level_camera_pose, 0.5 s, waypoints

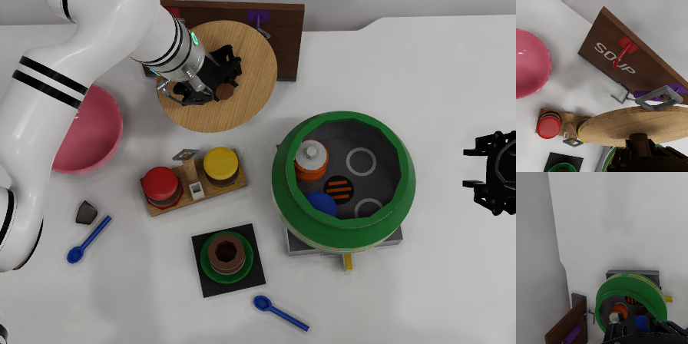R 249 749 250, -27 88 39, 0 40 -92, 31. L -46 803 379, 27 94 19, 78 -33 53, 24. Camera 1040, 0 95 31, 100 0 0
R562687313473588539500540408031 L488701345527594519578467553024

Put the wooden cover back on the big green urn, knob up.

R562687313473588539500540408032 L510698335555583503542470586000
